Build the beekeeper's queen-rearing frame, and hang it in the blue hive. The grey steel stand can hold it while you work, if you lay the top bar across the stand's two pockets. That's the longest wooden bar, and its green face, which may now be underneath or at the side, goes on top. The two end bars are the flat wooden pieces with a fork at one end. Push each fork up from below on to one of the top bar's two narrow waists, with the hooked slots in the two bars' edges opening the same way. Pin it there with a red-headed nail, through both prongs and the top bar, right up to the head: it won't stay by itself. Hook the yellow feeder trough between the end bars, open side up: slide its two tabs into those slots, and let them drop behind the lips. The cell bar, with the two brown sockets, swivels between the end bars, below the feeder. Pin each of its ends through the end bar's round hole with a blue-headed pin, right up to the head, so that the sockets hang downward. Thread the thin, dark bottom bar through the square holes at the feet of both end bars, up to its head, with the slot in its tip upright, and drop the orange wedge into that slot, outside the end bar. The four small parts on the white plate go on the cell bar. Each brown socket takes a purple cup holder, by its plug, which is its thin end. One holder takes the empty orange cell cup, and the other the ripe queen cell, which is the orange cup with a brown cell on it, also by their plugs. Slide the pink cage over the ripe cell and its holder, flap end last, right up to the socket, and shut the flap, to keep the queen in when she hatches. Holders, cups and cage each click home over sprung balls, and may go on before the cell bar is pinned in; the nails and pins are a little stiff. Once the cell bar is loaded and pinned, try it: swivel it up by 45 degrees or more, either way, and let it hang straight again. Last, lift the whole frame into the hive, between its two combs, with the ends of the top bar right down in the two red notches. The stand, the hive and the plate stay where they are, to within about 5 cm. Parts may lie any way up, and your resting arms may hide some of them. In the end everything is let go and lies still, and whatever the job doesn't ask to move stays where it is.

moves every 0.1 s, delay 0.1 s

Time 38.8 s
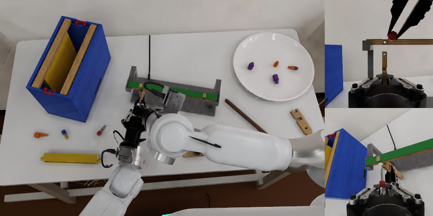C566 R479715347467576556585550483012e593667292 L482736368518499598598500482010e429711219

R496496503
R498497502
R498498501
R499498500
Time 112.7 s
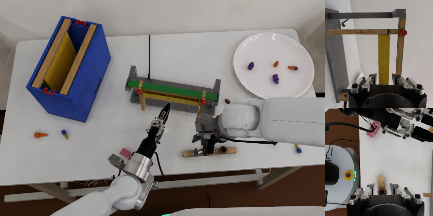C566 R524749324469595502499498600038e609619294 L504727352542499591500400499038e403696235

R499508502501496497500
R498506502501497498500
R498506502 L500500499
R499507500500498499500 L500500498
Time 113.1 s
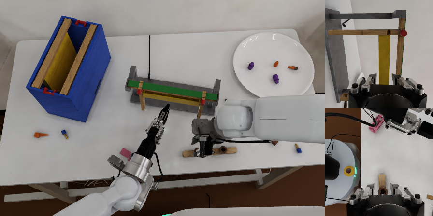C566 R524753324473596501495498600038e604617298 L504727352542499591499400499038e403697233

R499507501500497499500e486494509 Le502503492
R498504501e485492509 L499501499e502503491
R499500504
R498498504
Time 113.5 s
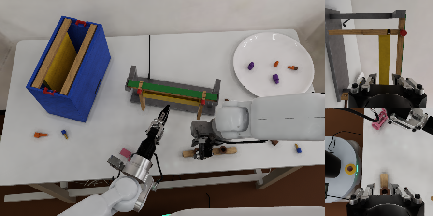C566 R524756323474597499492499600038e600617300 L503727351542499591499400499038e404697231

R498498503
R498498503
R498498503
R498499502
R499499501
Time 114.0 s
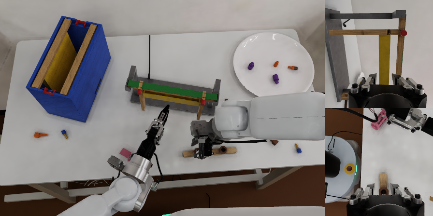C566 R524756323474597500492498600038e600617300 L503727351542499591499400499038e404697231

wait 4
R498510501
R497519502500499500500
R498520500
R498517499
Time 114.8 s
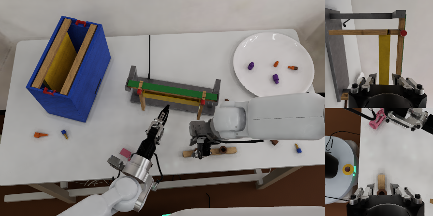C566 R523759324474596500492498600038e598619301 L503727351542499591499400499038e404697231

R498515499
R498513499499499500500
R498511499
R500507499
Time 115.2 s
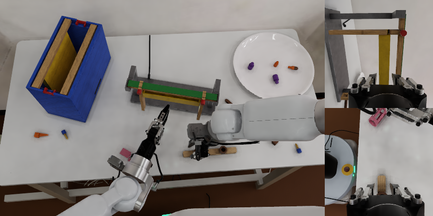C566 R522764325473596500491498600038e596623303 L503727351542499591499400499038e404697231

R499506499
R499507500
R498509499
R498509499
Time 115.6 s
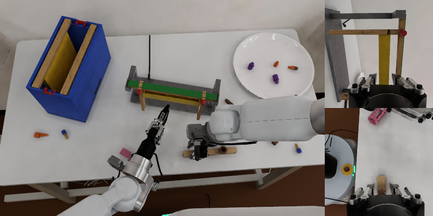C566 R522767325474596499491498600038e595624303 L503727351542499591499400499038e404697231

R499505499
R500502499
hold
hold
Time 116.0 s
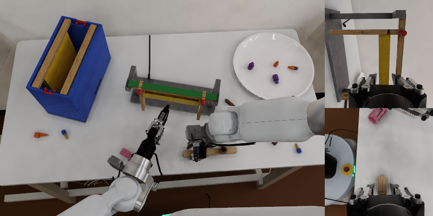C566 R521768325474596499491499600038e594626303 L503727351542499591499400499038e404697231

R500501500500500500462
R500501499500500500462
R500500500500500500474
R500500500500500500481
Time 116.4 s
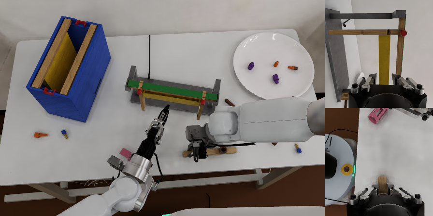C566 R521769324474596499491498600020e594625303 L503727351542499591499400499038e404697231

R500500500500500500481
R500500500500500500481
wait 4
R499485500
R499470500
R499474503
R498473507502504504490
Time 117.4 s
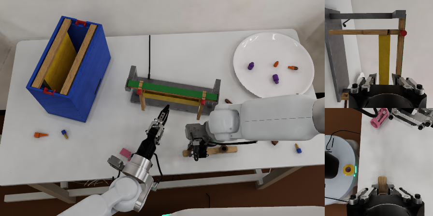C566 R521762324474596499490498600020e596622302 L503727351542499591499400499038e404697231

R497468506503507506490
R497462509504508508490
R499475507502505505490
R500476508502506505490 L495500495500500500495e498500490
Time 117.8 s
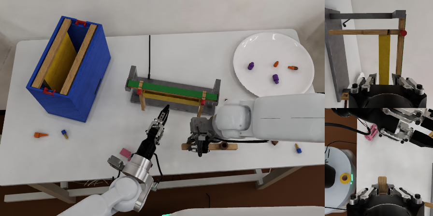C566 R519751326466594504498495600020e604616298 L503727351542499591499400499038e404697231

R498469509503508508490 L490500490500500500495e494498485
R498462511505509509490 L487502488
R500476508503506506490 L491500493
R502476508503506506490 L489495487501501502500
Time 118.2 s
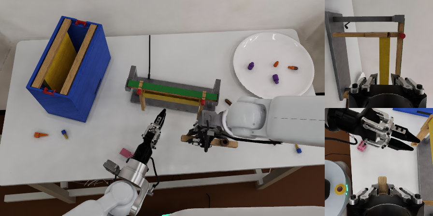C566 R518740330458590512508491599020e612613291 L500728348542499591499400499034e402696226

R503470512503508508490 L483491479503501503500
R504465514504509509490 L479492476504501503500e482485477
R507459519506511511490 L499482488508502507500e494495489
R509453521506513513490 L516472501513503511500
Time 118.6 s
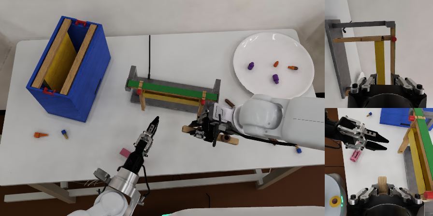C566 R519728334450584521520488597020e620612283 L495724340544497590505400494034e397692222

R512451524506514514490 L526464508515504511500
R512450524507514514490e529512457 L527467509514504512500
R513451523507515514490e526515458 L527467509514504512500e509506514
R513452522506515515490 L527466509514504512500e511508511
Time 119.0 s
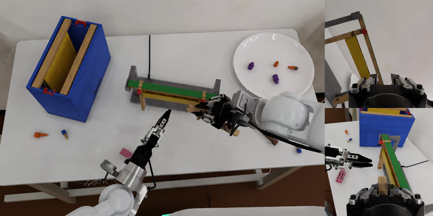C566 R521709343440571538540485590020e631614269 L505711343551488586523406474034e398693227

R512453521506514514490 L525467509514504512500
R512452522506513513490 L525465510515504512500
R511451522507513514490 L527466509514504512500
R512451522507514514490e509511477 L528466508514505512500e509502521
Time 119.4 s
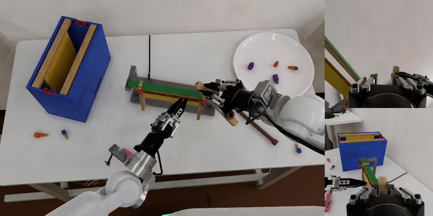C566 R525690352437554555560488579020e638617257 L516698347558482579538419454034e401695235

R512452520506513514490e507511481 L527465508515505512500e510501521
R511453520506513514490 L524466511514503511500
R511454521506513513490 L526466510514504512500
R509454519506513513490 L528467508514505512500
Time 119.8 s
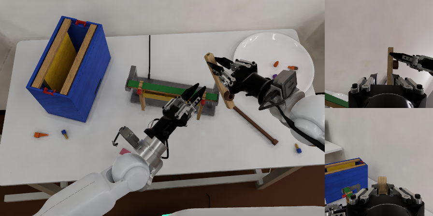C566 R530670362440536572576496565020e640620251 L527685350567479571548439437034e404695244

R505472511504507508490 L515479506509502507500
R500491501 L504494503503500502500
L500503500
L499502501
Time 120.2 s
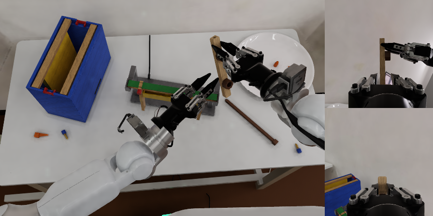C566 R531661366444527578581500558020e640620250 L532677352571477567550450430034e406693251

hold
hold
hold
hold
hold
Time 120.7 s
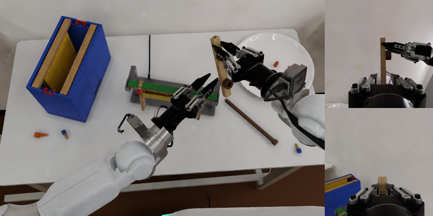C566 R531661366444527578581501558020e640620250 L532678352571478567551450430034e406693251

hold
L506498505499500499500
L510497510
L511496510
L508498509
L507499507
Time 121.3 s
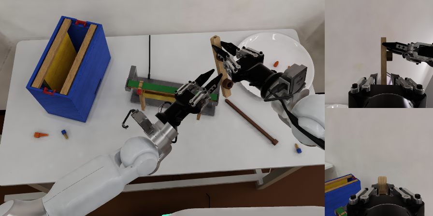C566 R531661366444527578581501558020e641620250 L535677356571478567550449430034e409694254

L506499506
L504499504
L505499504
L506499504
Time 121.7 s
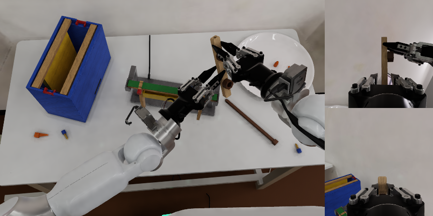C566 R531661366444527578581501558020e641620250 L537676358570478567550449430034e411695256

L506498505
L504499503
L502500502
hold
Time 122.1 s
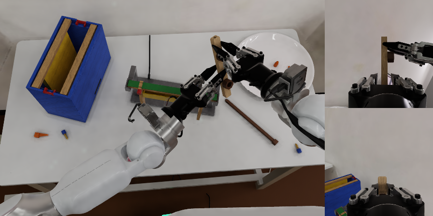C566 R531661366444527578581501558020e641620250 L539676359570478567550449430034e412695257

hold
hold
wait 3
L500500500499500500467
L500500500499500500467
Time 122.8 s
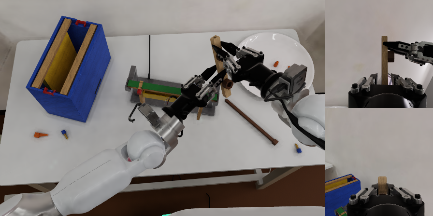C566 R531661366444527578581501558020e641620250 L539677359570478568550448431022e413695257

L500498499500500499479
L500498499500500499487
L500498500500500500487
L500499500500500500487
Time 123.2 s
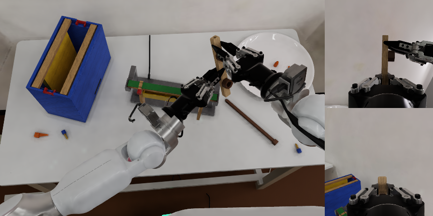C566 R531660366443527578581501559020e641620250 L539676359570478568550448431014e413695257

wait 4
R500500501500500500514
R500500501500500500513
R500500500500500500511
R500500500
hold
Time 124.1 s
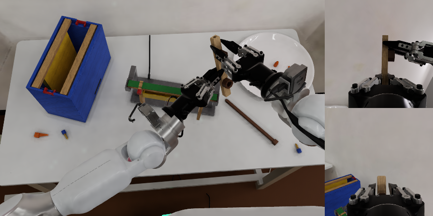C566 R531660366444527578581501558031e641620249 L539676359570478568550448431014e413695257

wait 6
R504498493
R507496488
R509495488
R506497493
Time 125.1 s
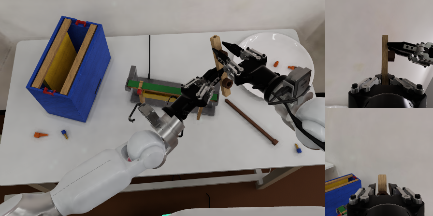C566 R533660363443527578581501559031e641620246 L539676359570478568550448431014e413695257

R505497494
R504497493
R505497493
R505497494
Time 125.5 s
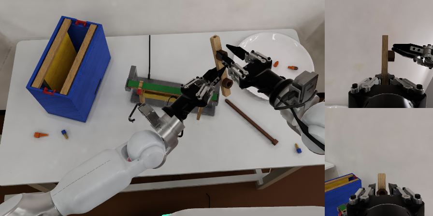C566 R535659361443527578581501559031e643621242 L539676359570478568550448431014e413695257

R505497494
R505497494
R503497495
R501498498
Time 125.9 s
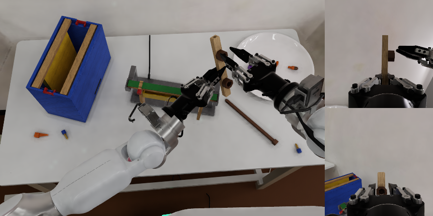C566 R537658358443527578581501559031e643622238 L539676359570478568550448431014e413695257

hold
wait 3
R514503496496504498500
R529507492492507497500
R535505492492508498500
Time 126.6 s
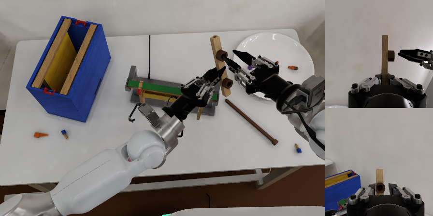C566 R540660357446532578583501556031e644622235 L539676359570478568550448431014e413695257

R537505493492509498500 L503499490504501501490
R537506492491509497500 L507498480507501502490
R536505492492508497500 L509498475507502502490
R536505492492508498500 L510496471509502503490
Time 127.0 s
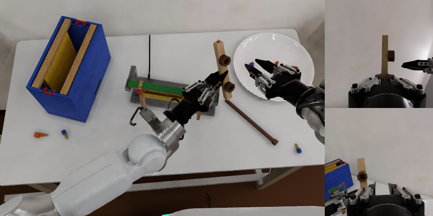C566 R554664353457545578589504546031e644625225 L541676355572475565551454427014e412695256

R536507492492509498500 L511495467511502503490
R536506493492509497500 L512497465511503503490
R536506492491509497500 L512497465511503503490
R537506493492509498500 L511496465511502503490e501507487
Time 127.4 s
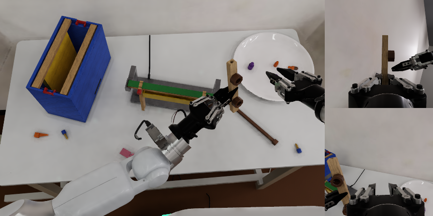C566 R568668350469558576594505535031e644627219 L546674342575469559550469419014e412696254

R536506493492508498500 L512496465511502503490e502508487
R537508492491508497500e499489492 L512495466511502503490
R537506493492509497500e499473493 L511494466511502503490
R538516488489509496500 L512494465511503503490
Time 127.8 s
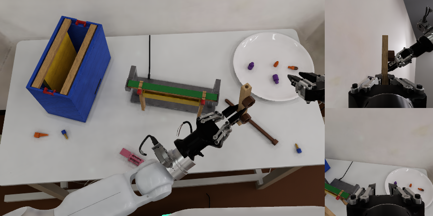C566 R582668348479565573597505524031e644626216 L551673328579465551550487414014e412698250

R542522485486510496500e496452496 L512495465511503503490
R547524484484511495500e494444499 L511495466511502503490e502505490
R550523483484511495500e491439502 L511496465511502503490e503506489
R546521485485510495500e491442505 L511495465511502502490
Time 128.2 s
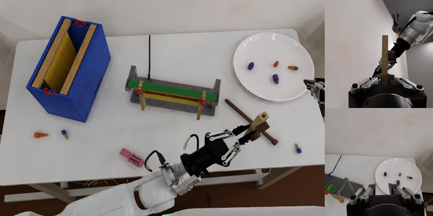C566 R595672344488574566599504513031e643613214 L557671312583462541547507412014e412699247

R540519487487509495500e490449509 L512494466511502502490
R531516490489507495500e491461510 L512494466510503503490
R517511493494503497500 L511494466511503503490
R506506496 L511494465513502503490
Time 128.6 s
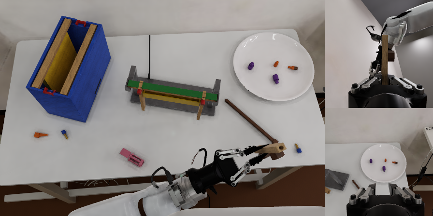C566 R605676342497582557600500504031e640599216 L562670300586460532543522413014e413700245

R503502499e493480503 L510496469511502503490e504504492
R502501500e491474504 L510495472512503503490e503503496
R504502497 L509496475515503504490
R503503498 L507499484517503505490
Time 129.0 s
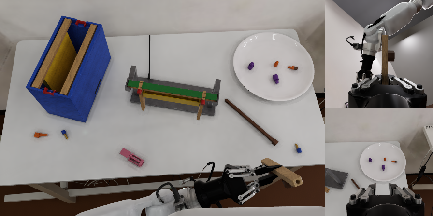C566 R606677341498582557600500504031e638592216 L566669288589460522538541417014e414701245

Re489475506 L505501493518503505490
Re485466507 L501505507518503506490
R503501498 L498508517517503506490
L495510527518502506490
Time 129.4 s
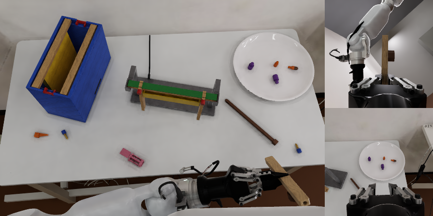C566 R607677341498583556600500504031e635586217 L568670286593464507530563429014e414698251

R498499501e485471508 L494511530518502506490
R498499501e481464510 L494512533518502506490
R503501498 L494512532518502506490
L494512532518502506490
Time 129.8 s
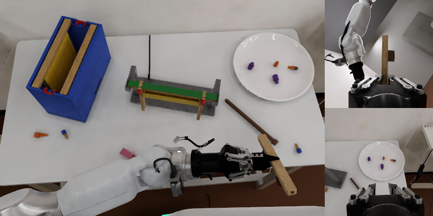C566 R607677341498583556600500503031e631579219 L565674296596472495521582447014e413692262

R497499502e484476509 L495510532518502505490
R497499502e481471511 L495510533518502505490
R502501499 L494510533517502505490e504478529
L494508531516502505490e503475530
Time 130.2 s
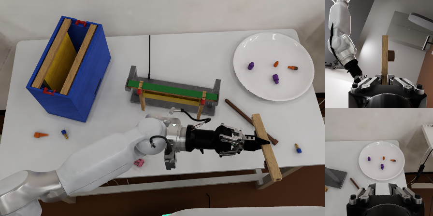C566 R607677341498583556600500503031e628573221 L563679307597483485512594469014e414686271

R498499501e488483507 L496509525514502505490
R498499501e485480509 L497507519510502504490
R502501499 L499504511505501502490e499474521
L498504509505501502490
